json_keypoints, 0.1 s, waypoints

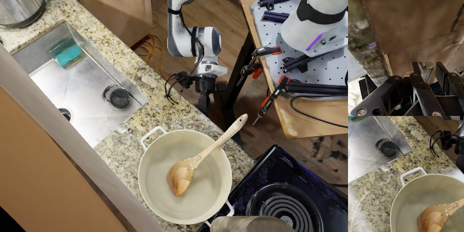R 359 199 85, 22 94 -26, -30 -19 -93, 25. Camera 514 489 911, -6 -37 -93, -99 15 0
{"arm": {"points": [333.5, 86.5, 115.8, 366.2, 203.6, 105.6, 352.6, 195.2, 63.8]}}

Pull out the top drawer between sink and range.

{"arm": {"points": [334.8, 93.8, 112.3, 365.9, 211.4, 102.0, 353.4, 202.6, 60.2]}}
